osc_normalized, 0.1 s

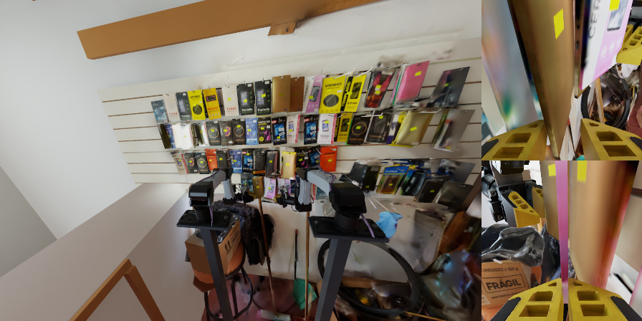R 459 -52 49, 40 91 -14, 92 -40 -1, 2. L 485 104 47, 40 -91 -14, -92 -40 0, 25. Camera -411 1 694, 91 18 -37, 16 -98 -8

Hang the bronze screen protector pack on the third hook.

[0.000, 0.000, 0.000, 0.000, 0.000, 0.000, 1.00, 0.000, -0.001, -0.002, 0.000, 0.000, 0.000, 0.45]
